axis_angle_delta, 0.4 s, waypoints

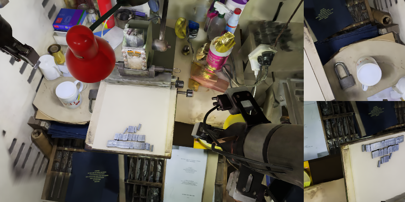R 350 -99 393, 37 32 -87, 10 92 38, 45. L 494 381 411, 20 -2 -98, 29 96 4, 48. Camera 171 5 877, 46 6 -88, 13 -99 0

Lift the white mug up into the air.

right position: -0.1 1.0 -0.6; rotation: 0.77 0.62 -0.15 1.1; gripper: 4.5
left position: 9.2 0.3 -13.8; rotation: 0.21 0.70 -0.68 11.3; gripper: 4.8
